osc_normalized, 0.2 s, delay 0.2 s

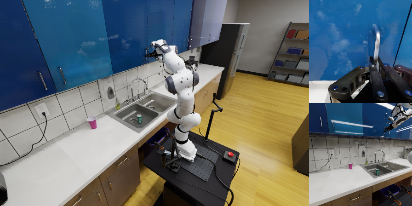R 576 -263 659, 97 -2 -26, -2 -100 0, 8. Camera -358 853 977, 52 -69 -51, -80 -60 0

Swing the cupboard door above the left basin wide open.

[-0.178, 0.046, 0.000, -0.006, 0.006, 0.035, 1.00]
